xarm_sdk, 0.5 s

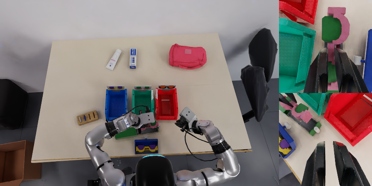R 274 -149 135, 32 62 -72, 75 -63 -20, 11. L 276 -1 90, 9 -55 -83, -99 -15 0, 9. Camera 33 38 1035, 41 0 -91, 0 -100 0
right.set_servo_cartesian([273.6, -149.2, 134.9, -164.1, -41.9, 39.2])
right.set_gripper_position(116)
left.set_servo_cartesian([276.3, -0.9, 90.3, -180.0, -33.7, -81.2])
left.set_gripper_position(90)

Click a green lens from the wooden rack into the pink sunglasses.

right.set_servo_cartesian([273.6, -149.1, 134.9, -164.2, -41.9, 39.4])
right.set_gripper_position(109)
left.set_servo_cartesian([274.4, -0.2, 70.6, -180.3, -33.8, -80.9])
left.set_gripper_position(0)
